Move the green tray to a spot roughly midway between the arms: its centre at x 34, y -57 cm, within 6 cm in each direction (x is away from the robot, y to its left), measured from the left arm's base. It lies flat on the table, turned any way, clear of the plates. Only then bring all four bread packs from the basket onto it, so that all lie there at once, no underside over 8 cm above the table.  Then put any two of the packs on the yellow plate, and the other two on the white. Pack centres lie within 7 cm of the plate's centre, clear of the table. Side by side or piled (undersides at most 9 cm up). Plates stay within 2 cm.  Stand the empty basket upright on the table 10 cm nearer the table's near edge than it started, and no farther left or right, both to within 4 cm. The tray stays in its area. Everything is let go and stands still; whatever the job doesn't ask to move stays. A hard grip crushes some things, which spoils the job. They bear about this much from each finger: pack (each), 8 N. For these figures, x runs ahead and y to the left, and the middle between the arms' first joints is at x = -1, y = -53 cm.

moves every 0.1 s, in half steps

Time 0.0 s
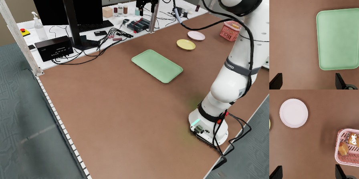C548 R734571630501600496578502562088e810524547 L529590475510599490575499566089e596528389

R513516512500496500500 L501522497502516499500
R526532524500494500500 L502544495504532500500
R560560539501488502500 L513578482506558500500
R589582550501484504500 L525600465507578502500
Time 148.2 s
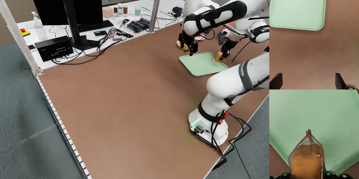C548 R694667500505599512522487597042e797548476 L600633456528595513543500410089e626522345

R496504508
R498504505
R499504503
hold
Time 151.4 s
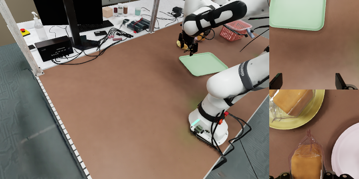C548 R687673598497600503497497600042e760553518 L600633456528595513543500410089e626522345

R460524677494476507500
R462528660497482503500
R463530640499486503500
R461536600500490500500
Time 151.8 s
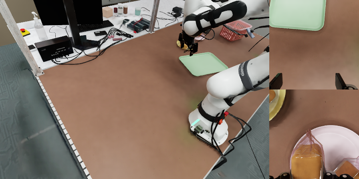C548 R686675619495600500491500600042e754560533 L600633456528595513543500410089e626522345

R455540568500492500500
R465550532501494502500
R476556511
R487542505
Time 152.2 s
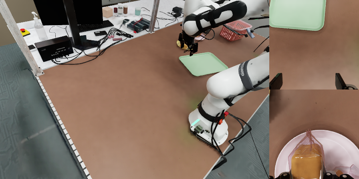C548 R683682625496600498489501599042e750567538 L600633456528595513543500410089e626522345

R488524509
R485508516504496505500
R484500519504498505500
R486498518504498505500
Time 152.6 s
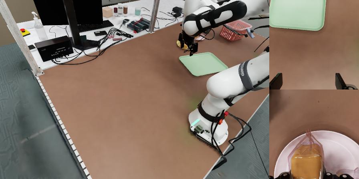C548 R682684625496600498488501599042e749569538 L600633456528595513543500410089e626522345

R487500518504498505500
R492504514
R496506508
R499504503
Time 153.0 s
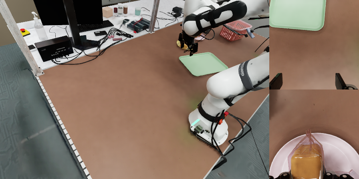C548 R681684627494600500488500599042e749569539 L600633456528595513543500410089e626522345

hold
hold
hold
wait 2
R501500497500500500520
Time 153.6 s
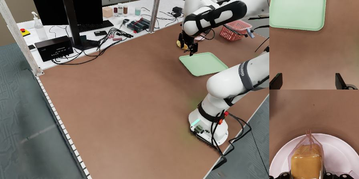C548 R681685627494600500488499599043e749570539 L600633456528595513543500410089e626522345

R501500497500500500520
R501500497500500500517
R502500499500500500507
hold
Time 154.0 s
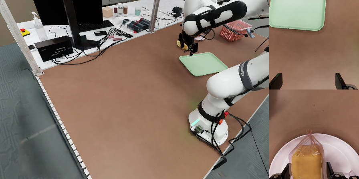C548 R681685627494600500487499599062e749569539 L600633456528595513543500410089e626522345

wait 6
R512476493
R521452488
R530414489
R536382487
R557376493495496498500
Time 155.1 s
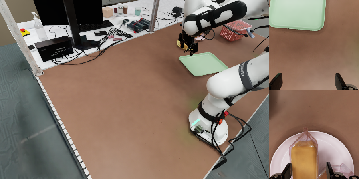C548 R682675629493600504487496599062e751565537 L600633456528595513543500410089e626522345

R580382498492494496500
R616408512492490495500
R642430526492488495500
R661444531491486493500
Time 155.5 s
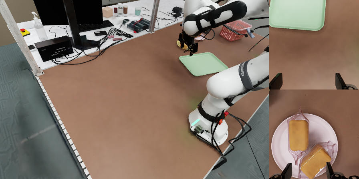C548 R693662635493600504484495599062e756556537 L600633456528595513543500410089e626522345

R670450532491484493500
R670450530490482495500
R665450530490482497500e561436515
R663450530490482497488e562440517
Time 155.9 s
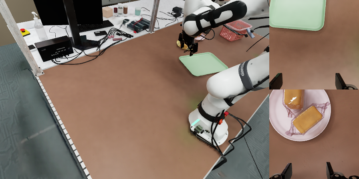C548 R717656645496600504476495597062e763548539 L600633456528595513543500410089e626522345

R661450531490482497488
R659452532490482497491
R656454533489482498500
R656454535489482498500
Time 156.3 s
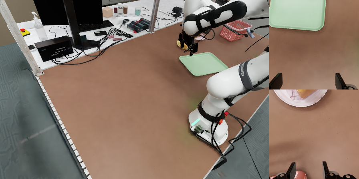C548 R744648656499600504467495594049e770542543 L600633456528595513543500410089e626522345

R655452536489482500500
R653452537489482500500
R651452537489482500500
R646454537489482500500
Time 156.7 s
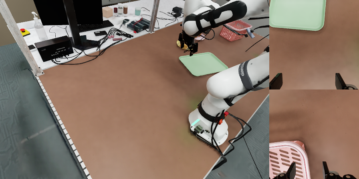C548 R767642666500600504459497591049e776539550 L600633456528595513543500410089e626522345

R641456539491482499500
R614472541492484501500
R587486544492486501500
R552508525491490499500
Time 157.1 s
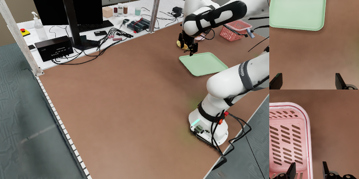C548 R785639673499600504453497588049e782537556 L600633456528595513543500410089e626522345

R529526508491494499500
R511522494493496498500
R502514493495498498500
R502506495
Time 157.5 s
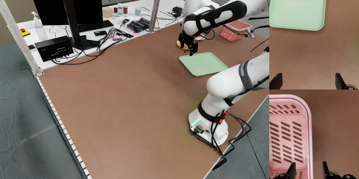C548 R788642675499600502451498587049e783538559 L600633456528595513543500410089e626522345

R505504496
R506502498
R506502498
R506502498
R506502498
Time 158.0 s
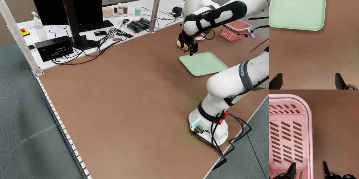C548 R788643674500600502451498587049e782538559 L600633456528595513543500410089e626522345

R503500497
hold
R499498498
R499496498
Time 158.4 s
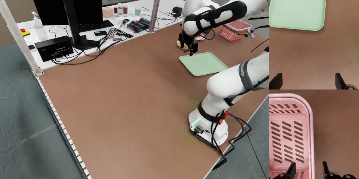C548 R788643674500600501451499587049e782538560 L600633456528595513543500410089e626522345

R500496500
R500496500
hold
hold
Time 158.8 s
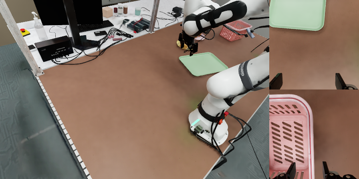C548 R788643674500600500451500587049e782538560 L600633456528595513543500410089e626522345

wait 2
R499522509
R496544517
R498560518
R498570518
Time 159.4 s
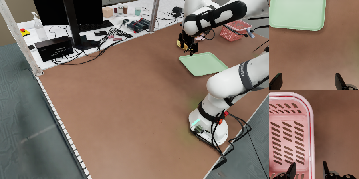C548 R788648674500600498450502587049e781540562 L600633456528595513543500410089e626522345

R498570518
R496570517506500500500
R496564517507502502500e463538516
R495560515507502502500e464536512
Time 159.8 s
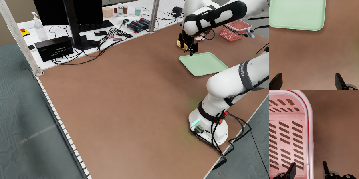C548 R788657674501600497450503587049e777545566 L600633456528595513543500410089e626522345

R500542506507502502500
R504526499509500501500
R502512499510502503460
R498504501508502505460
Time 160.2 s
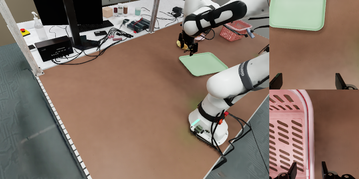C548 R789661674502600496450504587041e775548566 L600633456528595513543500410089e626522345

R496502500508502505460
R496500500508502505464
R496500500508502505474
R496500500508502505483
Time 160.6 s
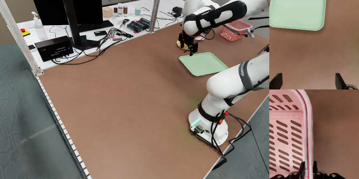C548 R789661674502600497450504587017e775547566 L600633456528595513543500410089e626522345

R496500500508502504483
R495500498506502504483
R495500498
R495500498
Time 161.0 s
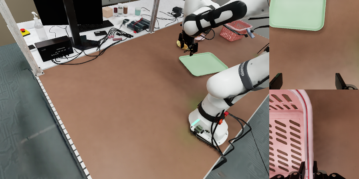C548 R789661674501600500450501587017e774547565 L600633456528595513543500410089e626522345

R496502500
R494502500
R494488500
R493474498
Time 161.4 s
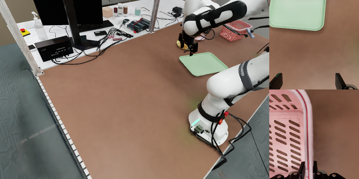C548 R789661674500600501451500587017e775546564 L600633456528595513543500410089e626522345

R493474498e496498491
R496476500e497498493
R499482498
R505488496
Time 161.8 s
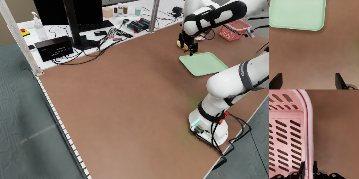C548 R787659675499600502451498587017e775546563 L600633456528595513543500410089e626522345

R507488495
R507488495495498498490
R507488495495498498490
R505490496495498498490
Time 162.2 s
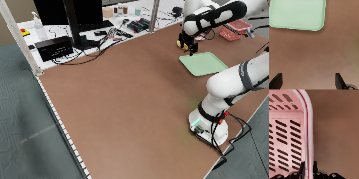C548 R788659674499600501452498588017e775545563 L600633456528595513543500410089e626522345

R504492499
R503494501
R501496504
R501498504
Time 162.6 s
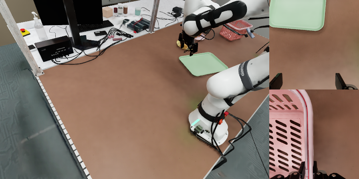C548 R788658674499600500451499587017e775545563 L600633456528595513543500410089e626522345

R501500504
R503502503
R503502503
R503502503
R503502503
R503502503
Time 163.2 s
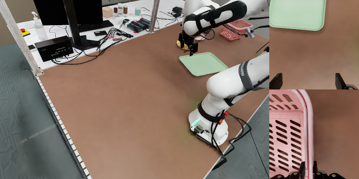C548 R788657674499600500451500587017e775545563 L600633456528595513543500410089e626522345

R501504502
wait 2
R516502481
R536502459
R561500428
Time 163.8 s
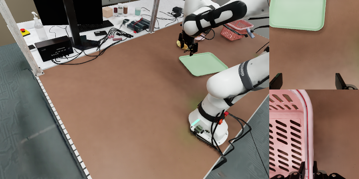C548 R791658672501600499451501587017e775545562 L600633456528595513543500410089e626522345

R578498400
R571502394
R559508396505498507490
R534524425504498509490
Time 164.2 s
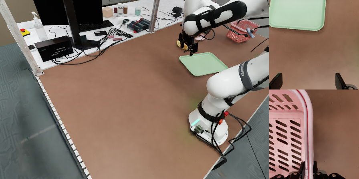C548 R803657661503600498452503588017e777540556 L600633456528595513543500410089e626522345

R515538454504496509490
R503534469503496507490
R500524477504498505490
R496514484506498504533
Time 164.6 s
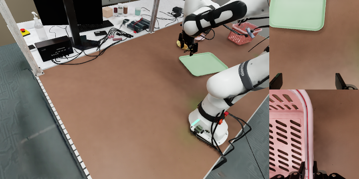C548 R805660656502600497452503587017e779538554 L600633456528595513543500410089e626522345

R496510489507498506533
R494508489507498506532
R494508489507498506523
R493508488505498507514
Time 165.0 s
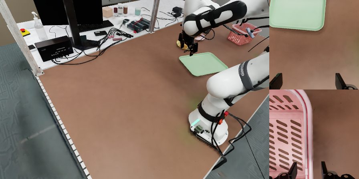C548 R805660657502600498451503587047e779538554 L600633456528595513543500410089e626522345

R495508487504498505505
R496506489504498505500
R497504493
hold
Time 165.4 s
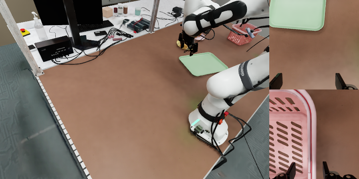C548 R805661655501600500451501587050e781536553 L600633456528595513543500410089e626522345

hold
R500498504
R501498504
R501498504
